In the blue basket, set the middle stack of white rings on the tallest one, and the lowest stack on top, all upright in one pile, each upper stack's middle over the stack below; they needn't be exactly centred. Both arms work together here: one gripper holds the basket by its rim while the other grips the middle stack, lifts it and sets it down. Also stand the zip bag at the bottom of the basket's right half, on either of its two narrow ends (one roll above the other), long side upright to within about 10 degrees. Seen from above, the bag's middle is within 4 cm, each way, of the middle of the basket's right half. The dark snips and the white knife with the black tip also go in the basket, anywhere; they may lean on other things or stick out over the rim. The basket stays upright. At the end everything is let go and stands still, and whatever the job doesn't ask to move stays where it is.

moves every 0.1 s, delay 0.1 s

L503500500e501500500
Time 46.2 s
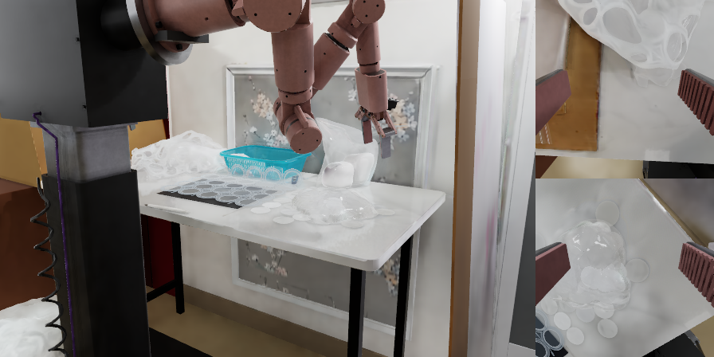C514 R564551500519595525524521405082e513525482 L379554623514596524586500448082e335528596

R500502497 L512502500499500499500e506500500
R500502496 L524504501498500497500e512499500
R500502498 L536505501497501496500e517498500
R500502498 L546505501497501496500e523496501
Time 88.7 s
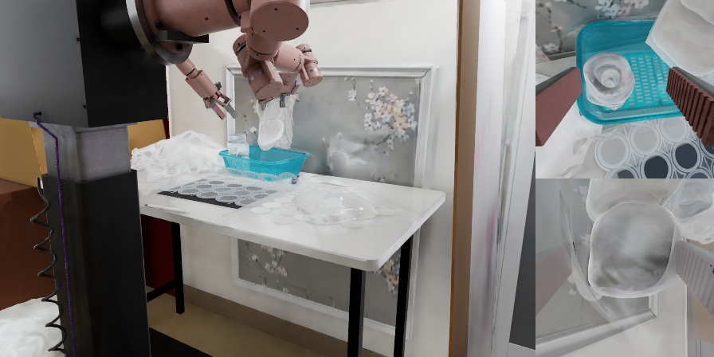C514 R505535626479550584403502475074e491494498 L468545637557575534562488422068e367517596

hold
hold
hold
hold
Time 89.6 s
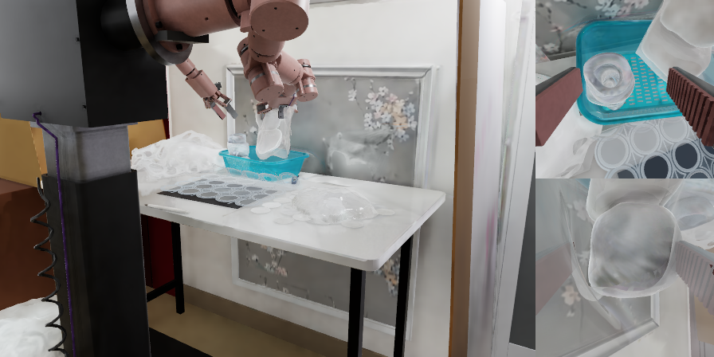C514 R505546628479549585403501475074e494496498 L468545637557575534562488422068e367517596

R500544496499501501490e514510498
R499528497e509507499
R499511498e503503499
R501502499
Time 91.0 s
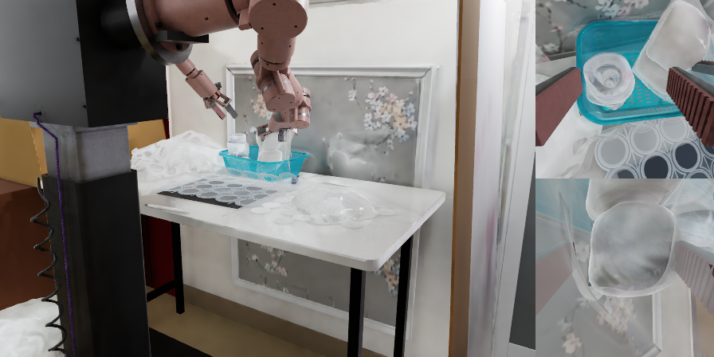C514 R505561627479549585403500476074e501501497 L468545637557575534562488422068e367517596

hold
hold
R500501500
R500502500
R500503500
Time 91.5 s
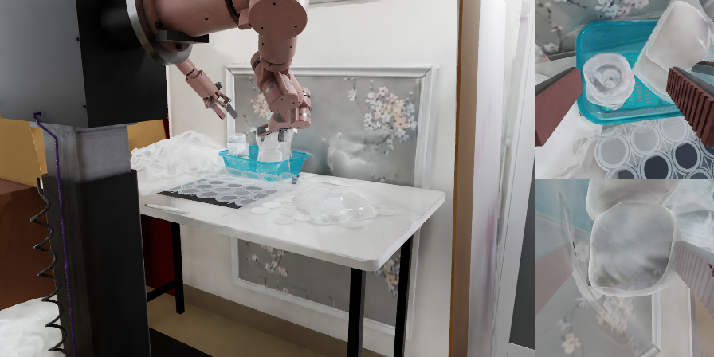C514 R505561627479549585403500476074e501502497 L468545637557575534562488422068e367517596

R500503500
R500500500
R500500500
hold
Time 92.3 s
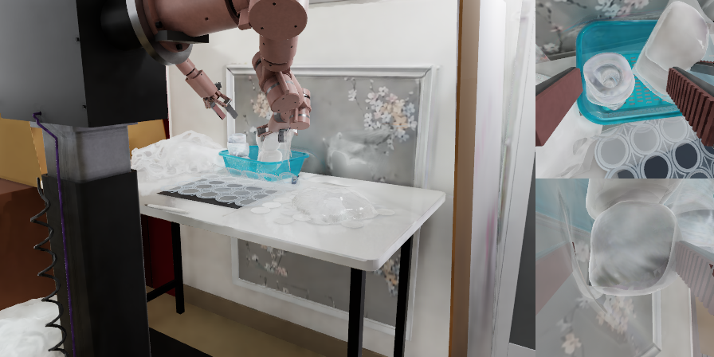C514 R505562627479548585403500476076e501502497 L468545637557575534562488422068e367517596

hold
hold
hold
hold
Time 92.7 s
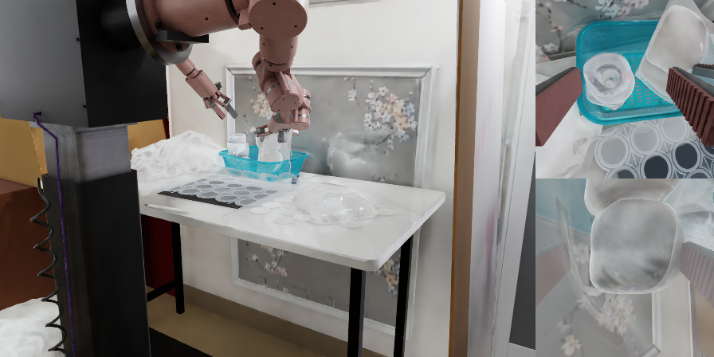C514 R505562627479549585403499476081e502502497 L468545637557575534562488422068e367517596

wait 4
R500503500e503500500
R500509500e508501500
R500510500e509501500
R500505500e505500500
hold
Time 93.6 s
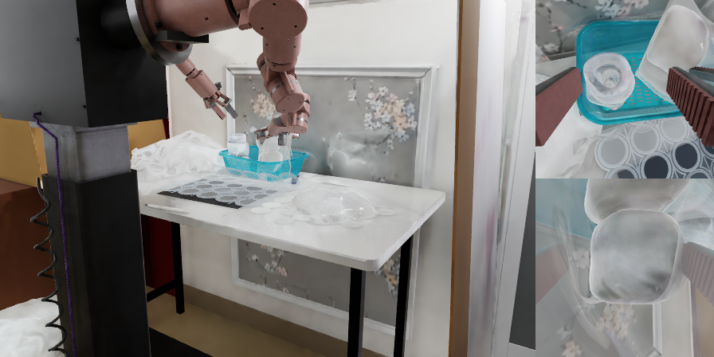C514 R505564627479548585403499476082e504502497 L468545637557575534562488422068e367517596

hold
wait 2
R500499500
R501498500
R500498499
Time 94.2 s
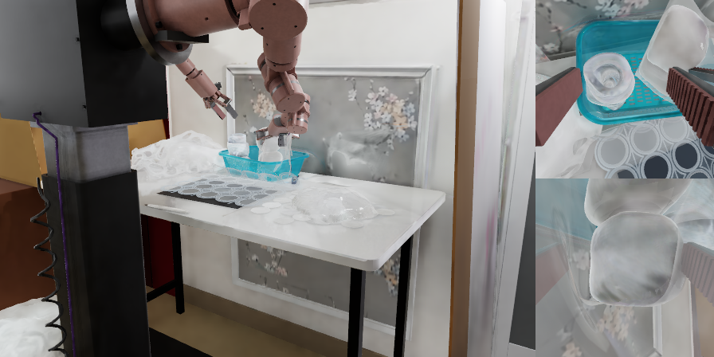C514 R505565627479549585403499477082e504502497 L468545637557575534562488422068e367517596

R500498500
R500498500e501506497
R500497500e501507496
R501498500
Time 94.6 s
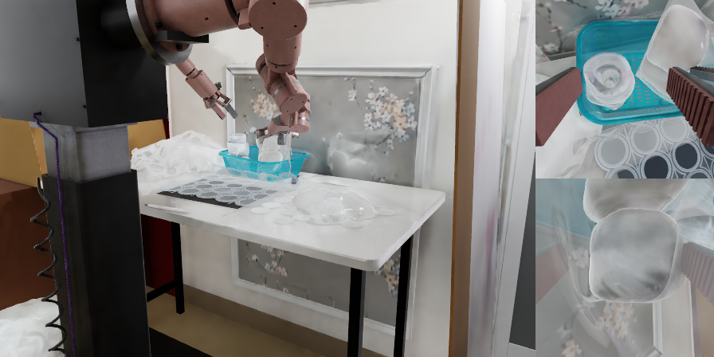C514 R505564627479548585403499477082e504503496 L468545637557575534562488422068e367517596

R500498500
R500497500
R500497500
R500497500
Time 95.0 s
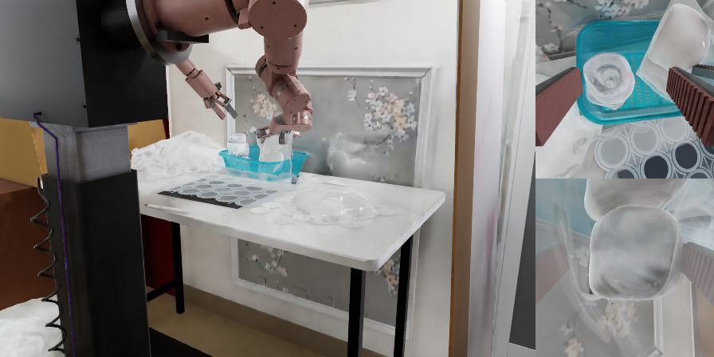C514 R506563627479549585403499477082e504504496 L468545637557575534562488422068e367517596

R500498500
R499497500
R499497500
R500497500
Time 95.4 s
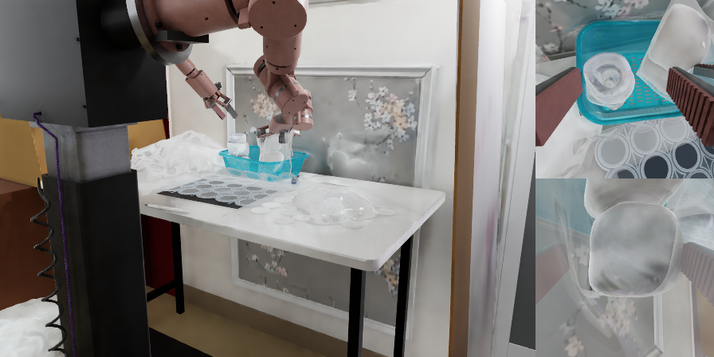C514 R506562627479549585403499477082e503504496 L468545637557575534562488422068e367517596

R500498500
R500497500
R500497500
R500497500
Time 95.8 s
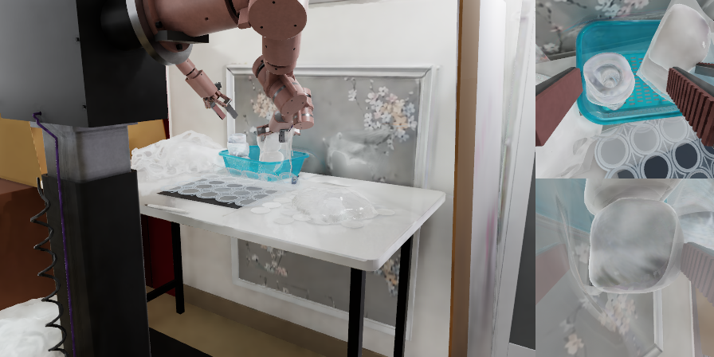C514 R506562627479549585403499477082e502504496 L468545637557575534562488422068e367517596

R499498500
R499498500
R500497500
R500497500
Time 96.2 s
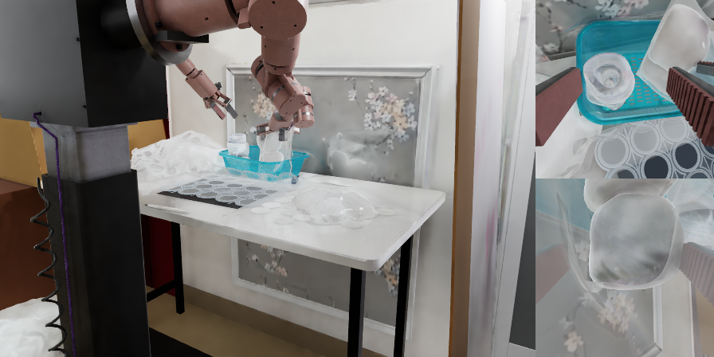C514 R506561627479549585403499477082e501504496 L468545637557575534562488422068e367517596

R500497500
R500497500
R500497500
R500498500
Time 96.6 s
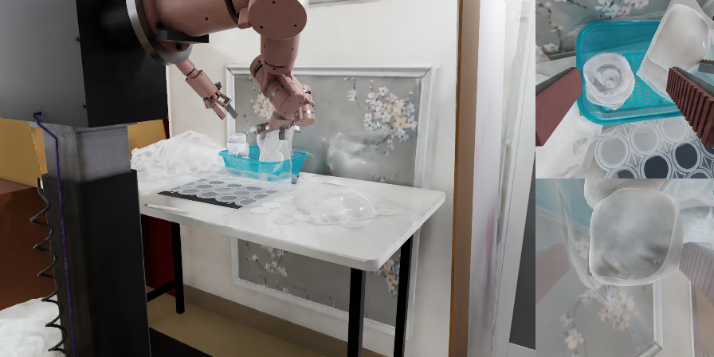C514 R506559627479549585403499477082e501504496 L468545637557575534562488422068e367517596

R500498500e502503498
R500497500
R500498500
R500497500
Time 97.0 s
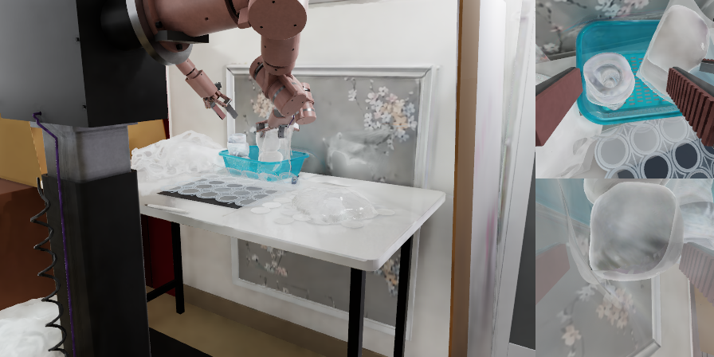C514 R505558627479549585403499476082e501505495 L468545637557575534562488422068e367517596

R499497500
R500498500
R500498500
R500497500
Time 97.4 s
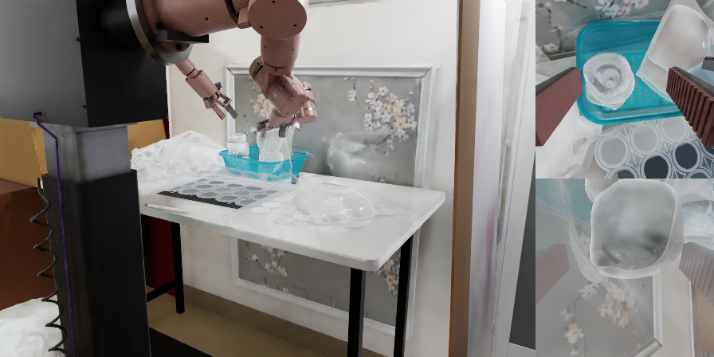C514 R506558627479549585403499477082e500505495 L468545637557575534562488422068e367517596

R500497500
R499497500
R499497500
R500497501
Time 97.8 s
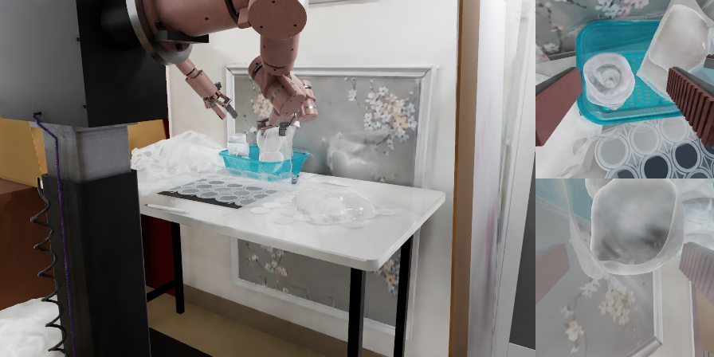C514 R506556627479549585403499477082e500505495 L468545637557575534562488422068e367517596

R500498500
R500497500
R500497500
R499498500
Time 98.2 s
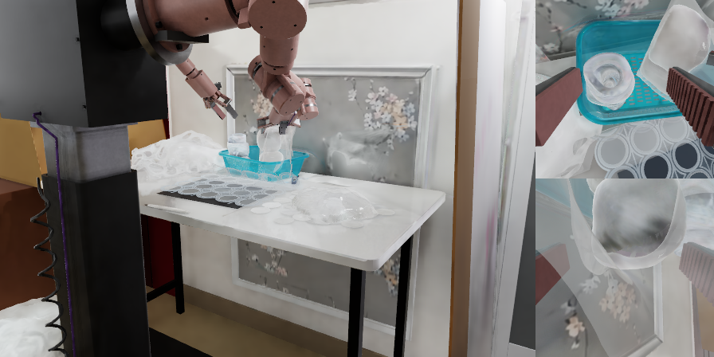C514 R506555627480549585403499477082e500505495 L468545637557575534562488422068e367517596

R499498500
R500497500
R500497500e502503498
R500497500e502504498
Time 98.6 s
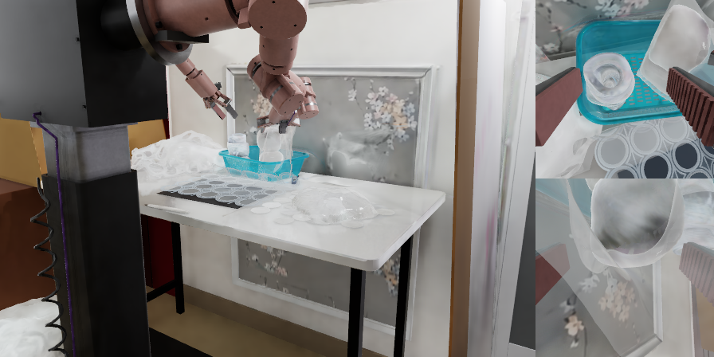C514 R506555627479549585403499477082e499505495 L468545637557575534562488422068e367517596

R500496500
R500496500
R500495500
R500494500
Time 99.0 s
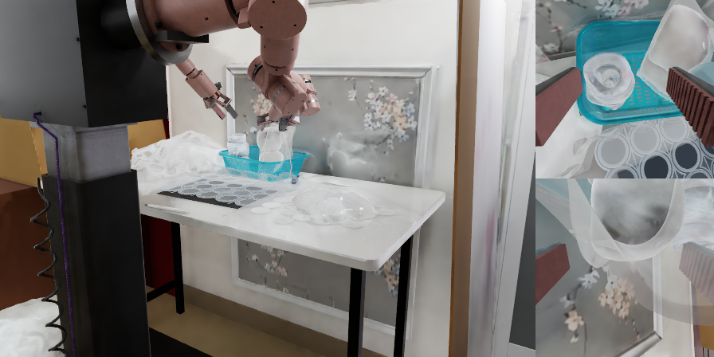C514 R506553627479549585403499477082e499505495 L468545637557575534562488422068e367517596

R500494500
R500497500
hold
hold
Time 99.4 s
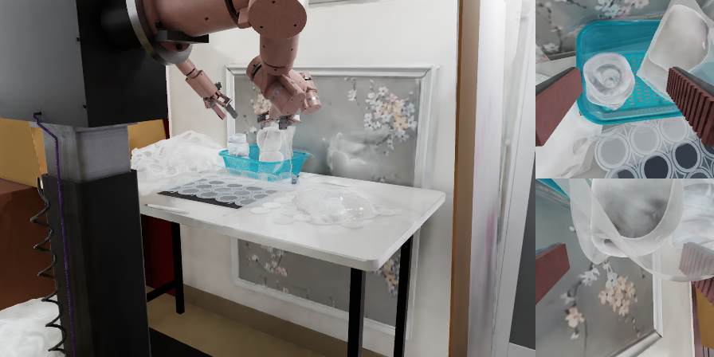C514 R506551627479549585403499477082e499505495 L468545637557575534562488422068e367517596

hold
R501498498e499502499
R503496494e495506496
R505492488e492511494
R506490483e489515491
R505488482e488515490
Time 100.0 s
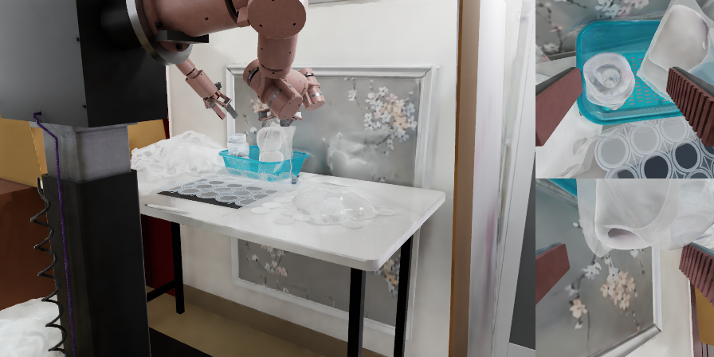C514 R507549624479548585403499477082e497507494 L468545637557575534562488422068e367517596

R502489483e490512491
R500493488e493508494
R500498495e497503497
hold
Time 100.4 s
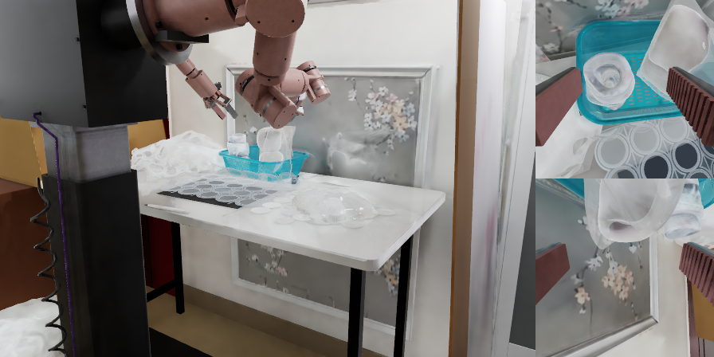C514 R508544617479548585403499476082e493512490 L468545637557575534562488422068e367517596

hold
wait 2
R501499500500499498500e501500500
R503495501502497494500e504501500
R505491503503495488500e507503499
